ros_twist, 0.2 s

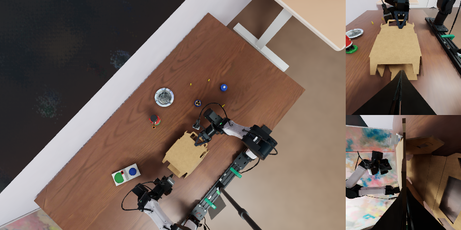R 269 -91 94, 10 95 -28, -2 -28 -96, 4. L 259 135 116, -3 -86 -51, -100 4 0, 0. Camera 358 -5 1345, 10 -9 -99, -75 -66 -1

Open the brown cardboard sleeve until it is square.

right_twist: {linear: {x: 0.000, y: 0.000, z: 0.000}, angular: {x: 0.00, y: 0.00, z: 0.00}}
right_gripper: {position: 0.000}
left_twist: {linear: {x: -0.075, y: -0.073, z: 0.031}, angular: {x: 0.24, y: -0.18, z: 0.28}}
left_gripper: {position: 0.000}
